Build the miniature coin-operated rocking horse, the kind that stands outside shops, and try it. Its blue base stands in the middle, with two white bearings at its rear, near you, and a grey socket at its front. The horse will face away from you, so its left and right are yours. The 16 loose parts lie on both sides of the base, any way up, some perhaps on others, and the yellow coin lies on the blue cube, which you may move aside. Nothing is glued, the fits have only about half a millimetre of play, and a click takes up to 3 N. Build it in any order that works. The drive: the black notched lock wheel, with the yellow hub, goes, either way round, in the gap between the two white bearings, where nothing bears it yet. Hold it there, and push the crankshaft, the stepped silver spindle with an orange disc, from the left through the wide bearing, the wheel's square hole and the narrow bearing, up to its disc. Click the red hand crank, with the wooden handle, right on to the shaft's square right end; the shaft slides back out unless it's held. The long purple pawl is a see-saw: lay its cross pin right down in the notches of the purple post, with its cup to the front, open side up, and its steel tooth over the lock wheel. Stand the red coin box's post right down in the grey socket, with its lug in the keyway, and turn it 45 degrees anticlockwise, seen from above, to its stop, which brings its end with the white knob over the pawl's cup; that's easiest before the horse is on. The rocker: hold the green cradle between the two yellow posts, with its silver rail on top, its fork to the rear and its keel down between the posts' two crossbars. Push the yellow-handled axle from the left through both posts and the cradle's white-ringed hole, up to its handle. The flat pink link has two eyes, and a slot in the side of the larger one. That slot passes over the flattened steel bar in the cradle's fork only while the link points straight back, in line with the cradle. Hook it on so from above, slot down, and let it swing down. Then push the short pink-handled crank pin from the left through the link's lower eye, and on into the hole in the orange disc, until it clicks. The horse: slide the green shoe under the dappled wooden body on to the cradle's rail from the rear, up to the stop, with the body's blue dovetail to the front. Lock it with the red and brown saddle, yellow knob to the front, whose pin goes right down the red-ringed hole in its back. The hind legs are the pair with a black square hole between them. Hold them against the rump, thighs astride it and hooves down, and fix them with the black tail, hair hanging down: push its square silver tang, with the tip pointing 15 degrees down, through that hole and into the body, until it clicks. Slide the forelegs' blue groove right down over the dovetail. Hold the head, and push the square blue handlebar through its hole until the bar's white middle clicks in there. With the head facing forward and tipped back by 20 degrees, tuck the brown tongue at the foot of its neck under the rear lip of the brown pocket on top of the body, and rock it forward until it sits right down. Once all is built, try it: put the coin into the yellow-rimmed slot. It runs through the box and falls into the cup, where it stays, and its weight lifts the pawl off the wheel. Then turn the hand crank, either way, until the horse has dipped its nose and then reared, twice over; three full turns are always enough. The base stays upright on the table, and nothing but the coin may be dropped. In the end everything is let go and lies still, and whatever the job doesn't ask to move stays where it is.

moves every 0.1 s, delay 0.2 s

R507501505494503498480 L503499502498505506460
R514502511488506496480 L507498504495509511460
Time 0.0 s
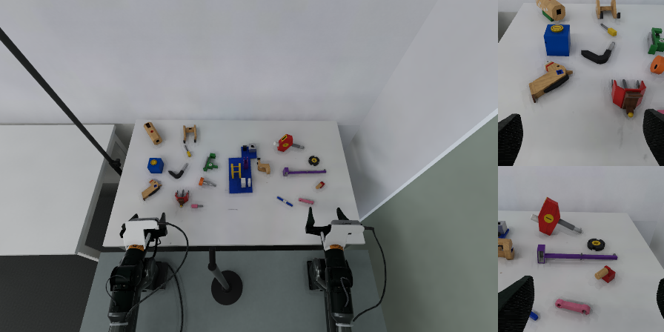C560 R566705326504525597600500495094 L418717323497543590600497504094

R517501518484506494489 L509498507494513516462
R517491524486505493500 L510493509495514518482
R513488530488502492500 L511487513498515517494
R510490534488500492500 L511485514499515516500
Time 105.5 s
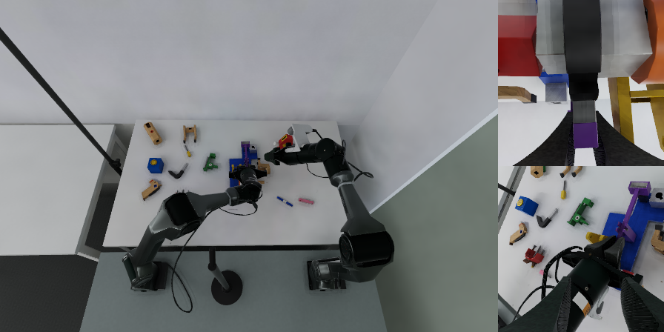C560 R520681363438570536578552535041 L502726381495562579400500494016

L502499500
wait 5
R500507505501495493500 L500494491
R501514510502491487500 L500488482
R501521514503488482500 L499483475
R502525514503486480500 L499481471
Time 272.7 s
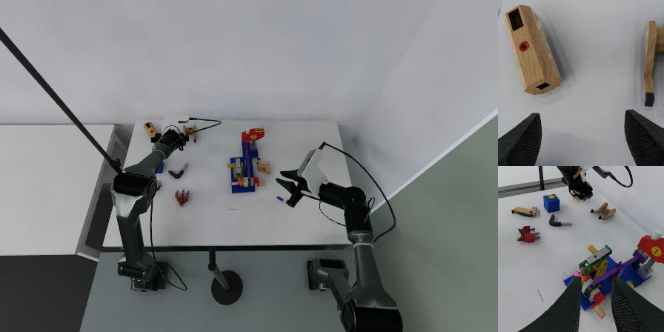C560 R526673339428544554556490583026 L417724411465578552593523528066

L470494524507485486500
L470494522507485487500
L478494518507490489500
L484496518507493491500
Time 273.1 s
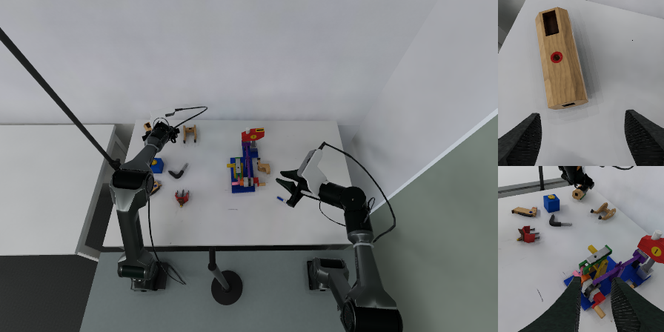C560 R526673339428544554556490583026 L407724416464581547588512546066

L488497518507496492500
L490498518507497494500
L492497517507498495500
L494495517507499496500
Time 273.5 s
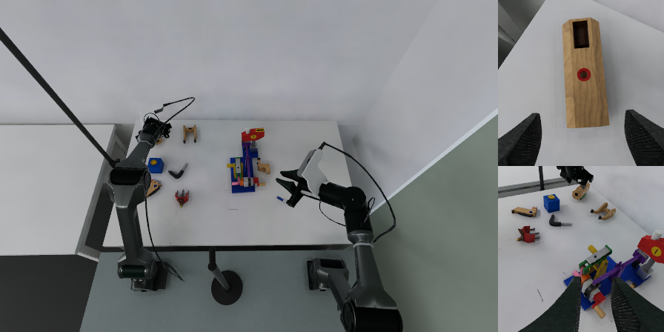C560 R526673339428544554556490583026 L401726418465583544583505555066

L498493515507500496500
L500494515506501497500
L500495515506502498500
L500497516506503499500
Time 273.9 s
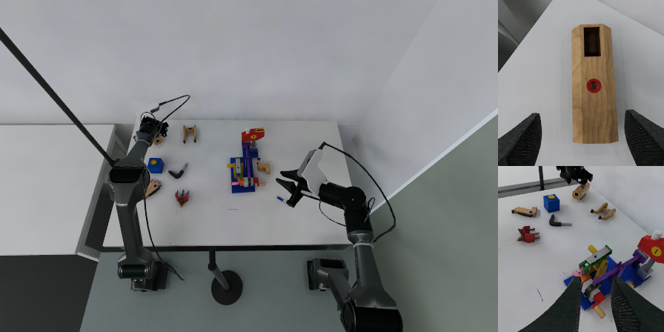C560 R526673339428544554556490583026 L399727419466583543581503558066

L500498517507503499500
L501495516507503499500
L502492515508503499500
L502488515508503499500
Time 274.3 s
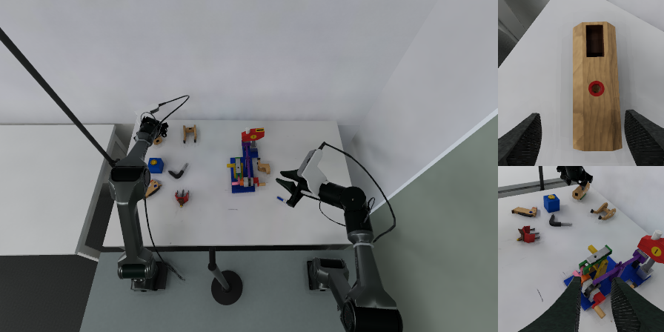C560 R526673339428544554556490583026 L398730420466584542581504559066

L502488515508503499500
L502488515508503499500
L503488515508503499500
L503490513507503499500
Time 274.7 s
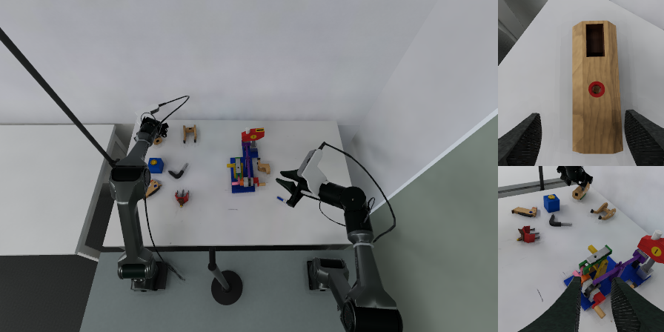C560 R526673339428544554556490583026 L398730420466584543581503558066

L502492509505502499500
L502495505503502499500
L501497502
L501497501
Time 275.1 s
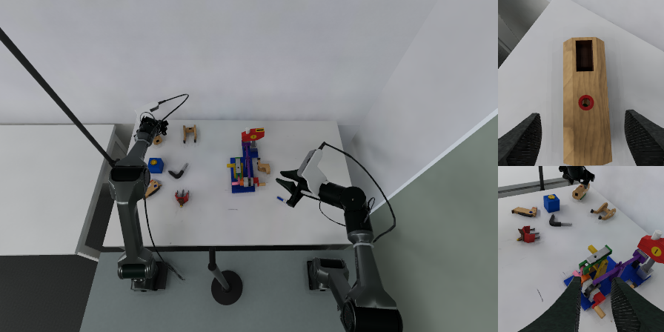C560 R526673339428544554556490583026 L398728423468582548582499557066

L501498500
hold
hold
hold
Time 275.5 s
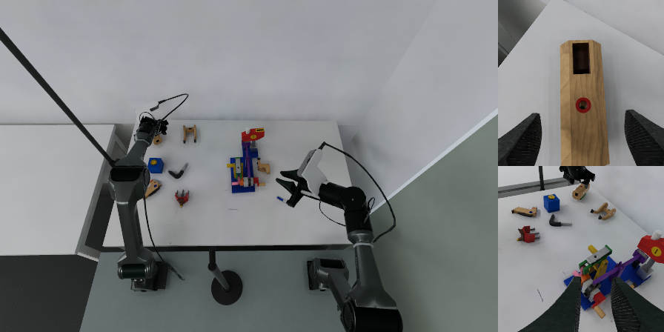C560 R526673339428544554556490583026 L398728424468581549583499556066

hold
hold
hold
hold
hold
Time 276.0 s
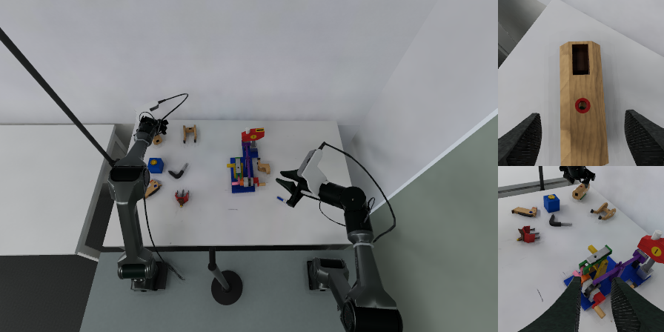C560 R526673339428544554556490583026 L398728424468581549583498556066

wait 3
L496508506
L494514510500500501500
L492517512
L492520511
L492518509
L493515508
